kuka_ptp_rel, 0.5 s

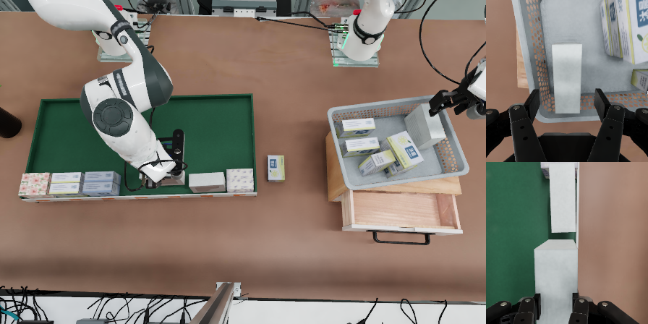R joints 23 34 7 -74 -6 108 -62, 645 -203 254, 0 -1 -100, 100 5 0, 34. L joints 6 -12 2 -123 1 110 1, 487 591 359, 1 1 -100, 9 -100 0, 68. Camera 880 48 1071, -32 -1 -95, -2 100 0

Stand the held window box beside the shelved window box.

R: PTP_REL {A1 0.18, A2 3.12, A3 -0.56, A4 -4.89, A5 -0.32, A6 8.01, A7 0.45}
R: GRIP(0.5)
L: PTP_REL {A1 -0.02, A2 2.39, A3 0.06, A4 -4.82, A5 -0.03, A6 7.19, A7 -0.02}
